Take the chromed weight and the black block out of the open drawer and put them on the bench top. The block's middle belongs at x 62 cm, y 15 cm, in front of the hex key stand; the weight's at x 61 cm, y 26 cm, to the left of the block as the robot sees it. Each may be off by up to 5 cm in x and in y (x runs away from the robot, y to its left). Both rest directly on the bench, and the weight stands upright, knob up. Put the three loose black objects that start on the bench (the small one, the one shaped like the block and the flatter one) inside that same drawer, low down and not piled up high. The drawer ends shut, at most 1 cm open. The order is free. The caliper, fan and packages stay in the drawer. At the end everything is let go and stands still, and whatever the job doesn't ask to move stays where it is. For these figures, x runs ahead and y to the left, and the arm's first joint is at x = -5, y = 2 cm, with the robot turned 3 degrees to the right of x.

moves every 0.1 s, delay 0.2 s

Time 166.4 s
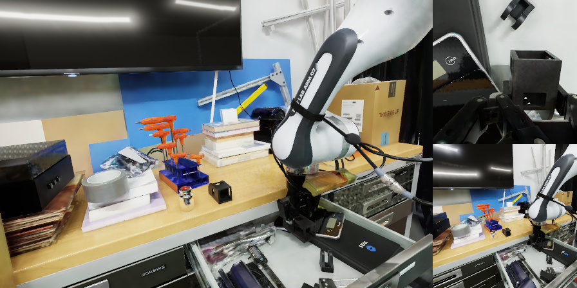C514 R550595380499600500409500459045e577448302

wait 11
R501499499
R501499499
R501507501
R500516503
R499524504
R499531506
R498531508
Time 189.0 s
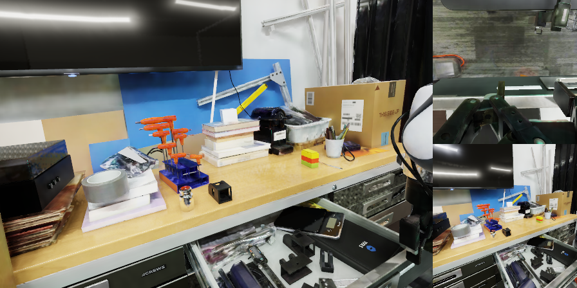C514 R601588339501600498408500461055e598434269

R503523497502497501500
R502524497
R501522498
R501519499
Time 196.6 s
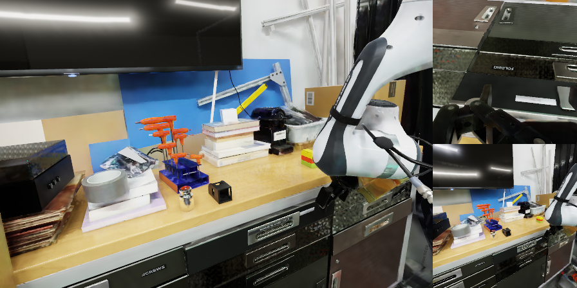C514 R581585394497593536410513458084e587445300

R498502487497501501500
R500503490
R499501493
R499500495
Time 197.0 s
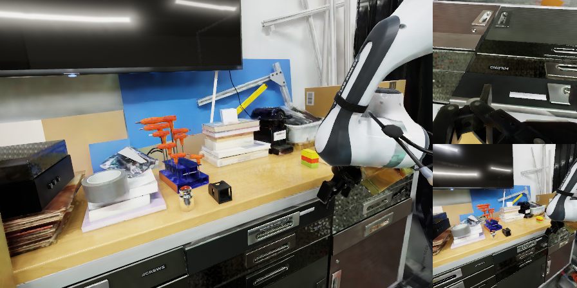C514 R580584390496594535410512458084e586442295

R499499497
R499498498
R499497498
R500498499
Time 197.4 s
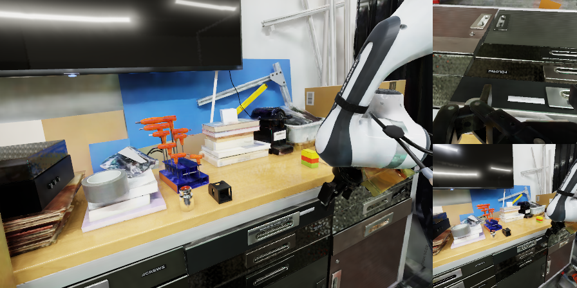C514 R580584389496594534410511459084e586442295

hold
hold
hold
hold
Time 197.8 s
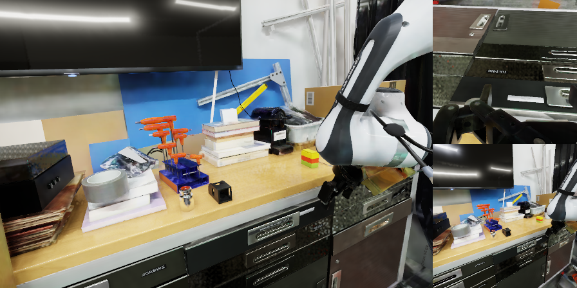C514 R580584389496594534409511459084e587442294

hold
hold
R497513508504499500500
R493525516507499501500
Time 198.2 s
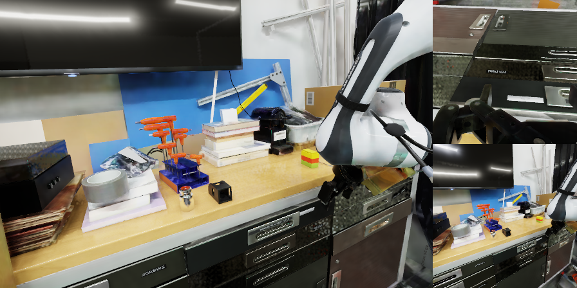C514 R580584389496594534409511459084e587442295

R494527517508498500500
R495538523509498500500
R494541527510499500500
R493537529509499501500
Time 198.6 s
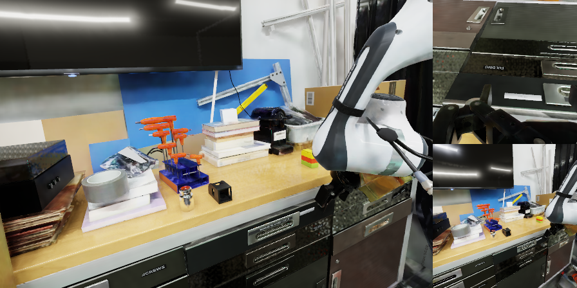C514 R577589391494592540409512459084e590446301

R490533531507498501500
R490528532506498501500
R490522531506498500500
R491517527505498500500
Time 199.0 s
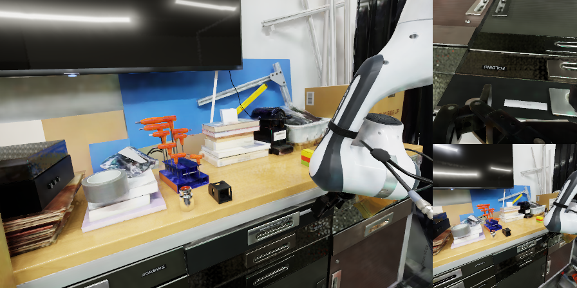C514 R576596395494590544409513460084e592452310

R491514524504498500500
R492512521503498499500
R492510520503498499500
R492510519503497499500
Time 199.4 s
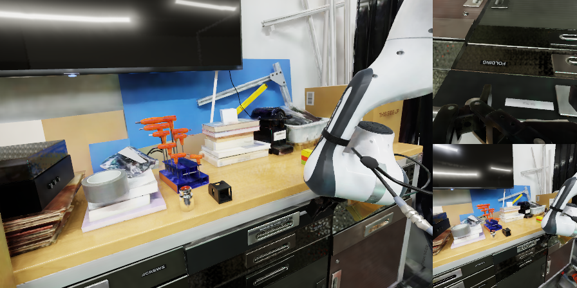C514 R574598400493589546409513461084e592456314

R492511518502498498500
R493511518502498498500
R494511515502498498500
R496511512
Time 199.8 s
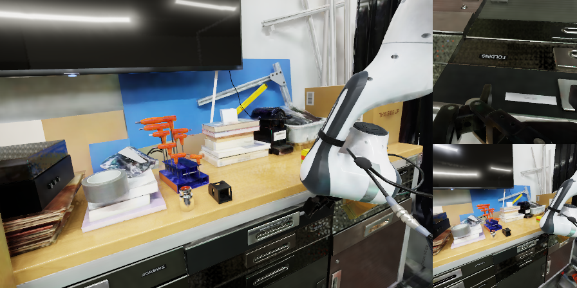C514 R572599404492588547409513460084e592457316

R498510510
R499510509
R499509508
R499508507
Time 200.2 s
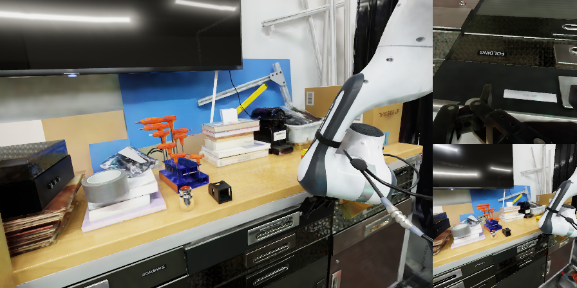C514 R572599405492588547409513460084e591459317

R499506505
R499503504
R500500502
hold
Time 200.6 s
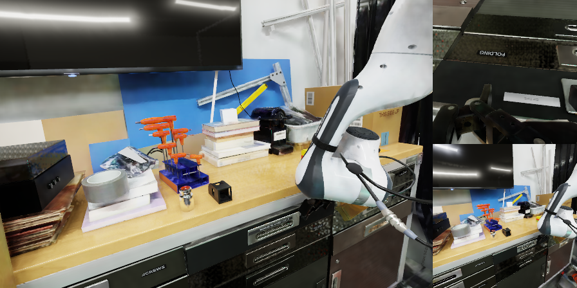C514 R572602406493588548410515459084e590460319

R501498499
R501498499
R500498498
R500498498
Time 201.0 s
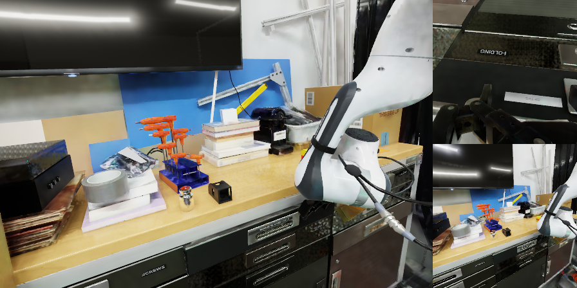C514 R572602407493587548410515459084e589461319

R500499498
R501499498
R501499498
R501499498
R501499498
R501499498
R501499498
R501499498
R501498498
R501498499
R500498499
R499498499
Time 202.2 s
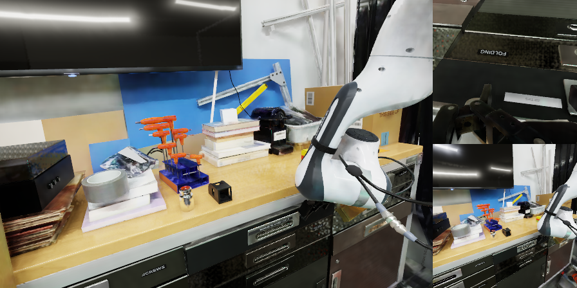C514 R572602407493587548410515459084e589461319

R499498499
hold
hold
R498500502
